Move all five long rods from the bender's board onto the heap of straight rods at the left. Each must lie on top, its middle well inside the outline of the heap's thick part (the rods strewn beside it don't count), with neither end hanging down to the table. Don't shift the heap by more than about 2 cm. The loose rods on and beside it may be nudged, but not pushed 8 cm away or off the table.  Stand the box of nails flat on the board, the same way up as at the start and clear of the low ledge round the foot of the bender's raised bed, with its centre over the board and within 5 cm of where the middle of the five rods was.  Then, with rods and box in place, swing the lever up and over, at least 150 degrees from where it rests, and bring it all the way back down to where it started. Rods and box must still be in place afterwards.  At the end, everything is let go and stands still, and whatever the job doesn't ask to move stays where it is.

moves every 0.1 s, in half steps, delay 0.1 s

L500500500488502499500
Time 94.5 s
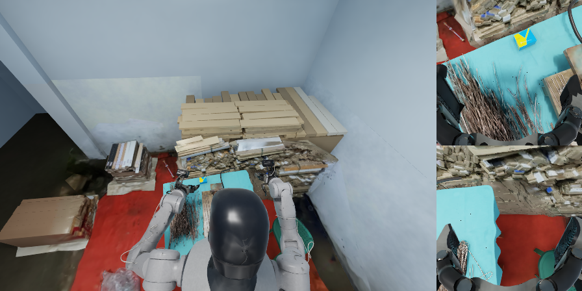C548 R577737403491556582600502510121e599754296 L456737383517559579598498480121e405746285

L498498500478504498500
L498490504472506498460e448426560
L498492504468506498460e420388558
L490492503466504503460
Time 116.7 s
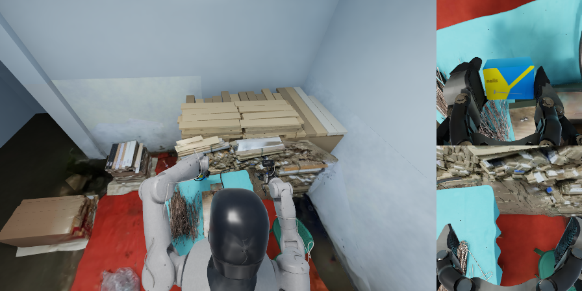C548 R577737403491556582600502510121e599754296 L475754404500596526600500499057e436655327

hold
L499492480500514500490
L499486458500528500490
L496486444500534498490
Re532484496 L494488442500534498490
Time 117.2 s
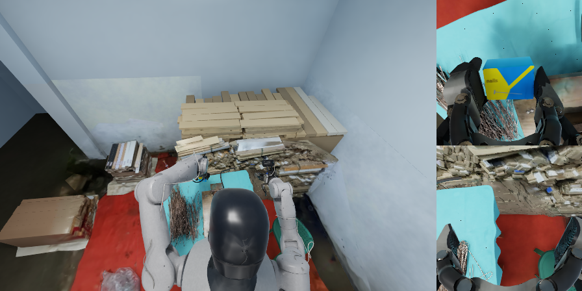C548 R576737403490556582599503510121e600753296 L475752396506596526598499479057e432652323

Re538480495 L488492441500534500490
R506500500 L488494441500536500490e447486468
L487498439500536500490e446492470
L493498438500536498490
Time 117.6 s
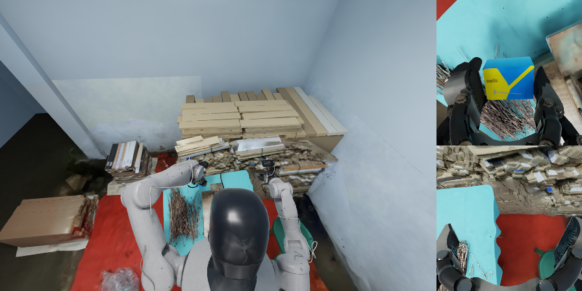C548 R577737403491557582600502510121e605751295 L472751384512596523589500454057e423648317

Re530482498 L497498438500536500490
Re536478497 L498498442500534500490
R506498500 L504498442500536500490
L506498443500536500490e464502477
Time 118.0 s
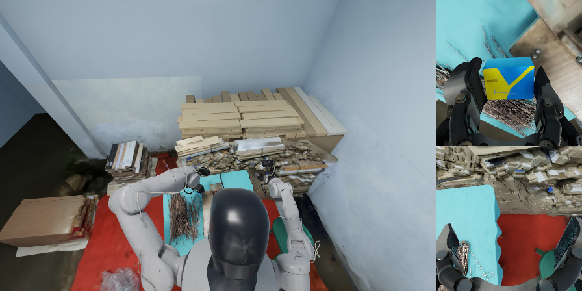C548 R577737403491557582600502510121e608749295 L472751373517597520576500435057e417647312

L514498445500536498490e466506480
Re524482498 L520498444500536498490
Re528478498 L526498444500536500490
R506498502 L530498446500536500490
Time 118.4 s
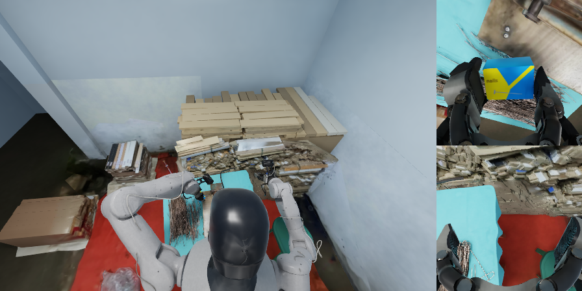C548 R576737403490556582599503510121e610747295 L475751362521597514556500417057e413647309

L534500447500536498490
L534502447500536498490e492508501
Re520484497 L534508447500536500490e492510507
Re524480496 L534514445500536500490
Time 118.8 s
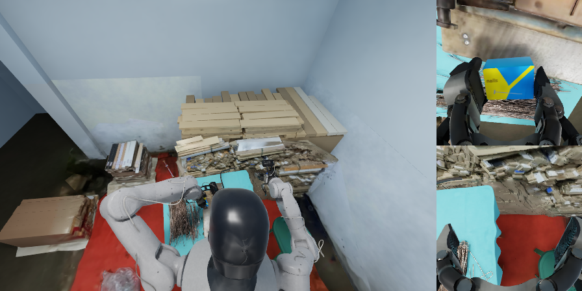C548 R576737403490556582599503510121e612745295 L482752352525597509533500406057e413647309

R506500500 L527528452498530500490
L519538460498526500490
R474510500492494507500 L510534477498514500490
R448518500485490511500 L505526488
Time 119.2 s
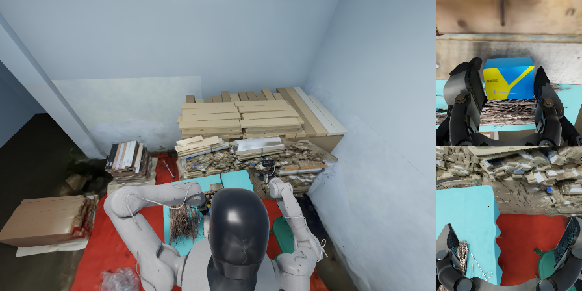C548 R575738403489558581599504511121e614743296 L485758344526597504516500401057e414649311

R432520501479486516460e491482537 L502516498
R426518501479484516460e491476539 L500510498e494512506
R454512503487490509460 L500506500e494510504
R450514504485490511460 L502502500500500498519
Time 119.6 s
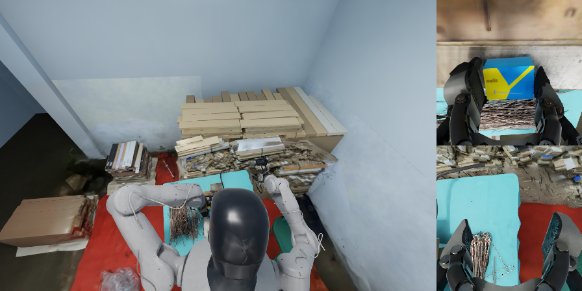C548 R563741403476566571597515519078e611741302 L486760344526597504516499401057e414650313

R436522501479486516460 L502500500500500500519
R444516502485488511470e492480527 L502500500500500500517
R444516502485490511486e496476526 L500498500500500500505
R444522504483488511500 L500496500
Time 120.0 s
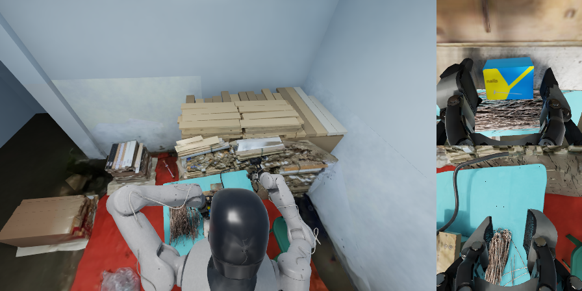C548 R551745403464572560593527524035e607739307 L486760344526597504516500401075e414650313

R450520504485490511500 L500496500
R444520502483490511500 L500476500
R434524501481486513500e478482530 L500454498
R440522500485488513500e486478525 L502454502
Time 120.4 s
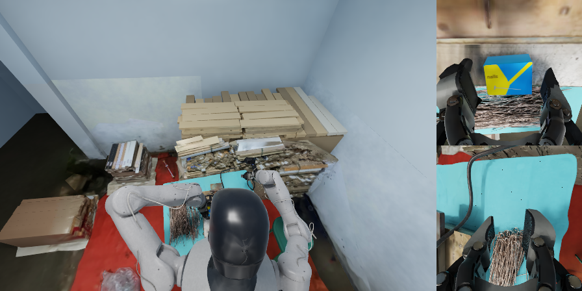C548 R539750403452574547588539528035e603737312 L485755344526597503516499401076e412649310

R450524506487490509500 L488450499
R442526504483488511500 L474442496
R438528503483488511500 L470440498e452504453
R440528504485490511500e468486526 L460450495e442516452
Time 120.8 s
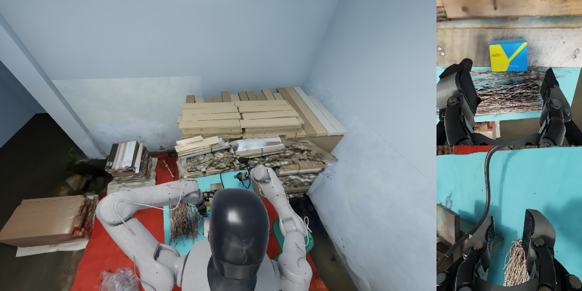C548 R529755404444575535582548529035e598735317 L481745344525597503516499401076e406648303

R440532504485490511500e468482526 L449458490
R450532506487490509500 L447464490
R460524503488492507500 L461474493
R470518502492496505500 L469482494
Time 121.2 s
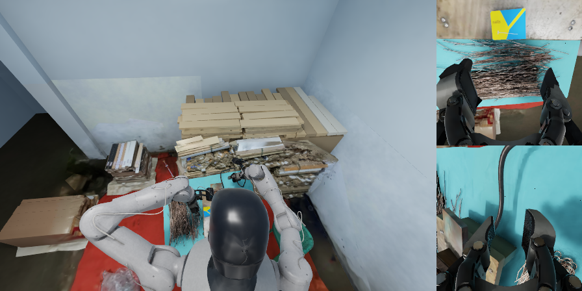C548 R520761405437574524577557529035e591733321 L471738342526597504516500401076e397651294

R476514504494496504500 L469486492
R480514503 L471488494
R484512501e499486508 L478492496
R486508501498498502500e503486508 L484494497e479522488
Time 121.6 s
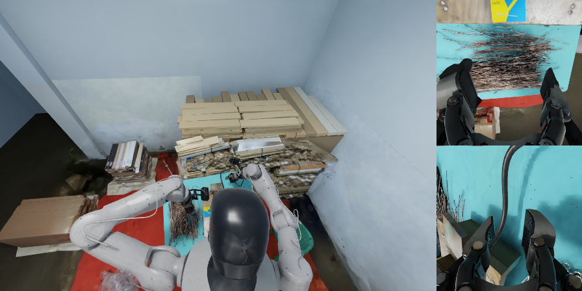C548 R515764405434572521575560529035e588732322 L466736341526597504516500401076e392654289

R498510502 L486494497e483520489
R498506504498500500500 L490494497
R490506501 L490496497
R490504501498498502500 L490496497
